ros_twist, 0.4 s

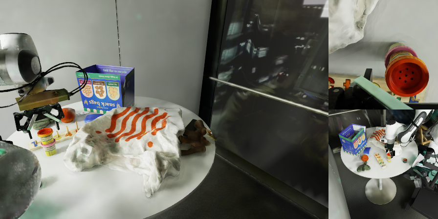R 295 -333 92, -1 0 -100, 40 92 -1, 87. Camera -342 57 499, 34 -83 -44, -92 -39 3

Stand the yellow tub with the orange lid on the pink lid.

twist: {linear: {x: 0.001, y: -0.003, z: 0.035}, angular: {x: 0.00, y: 0.00, z: 0.00}}
gripper: {position: 0.087}
